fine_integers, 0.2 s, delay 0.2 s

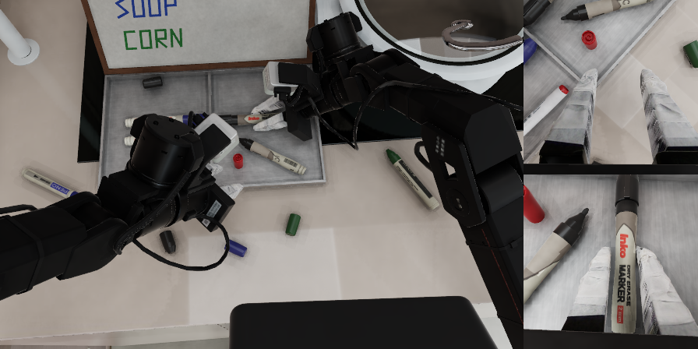R 445 33 17, -3 83 -56, 100 4 0, 24. L 313 82 96, 45 -48 -75, -72 -70 1, 35. Camera 99 39 684, 35 -1 -94, -3 -100 0
44485,3314,1750,-15902,-16564,-8499,2351,31277,8235,9629,24910,-10496,9265,3516

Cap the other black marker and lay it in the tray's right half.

44429,3246,5182,-16006,-16542,-8497,3358,29612,10383,8864,26830,-7220,9874,3634
